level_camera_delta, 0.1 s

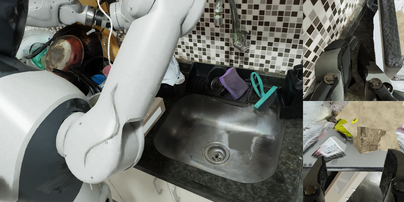R -127 518 793, 0 91 42, 100 1 -2, 64. L -191 459 948, 88 47 -3, -3 -1 -100, 0. Camera 731, -15 68 72, 98 21 0

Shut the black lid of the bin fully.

R505470498504499501499 L501493492500500499500
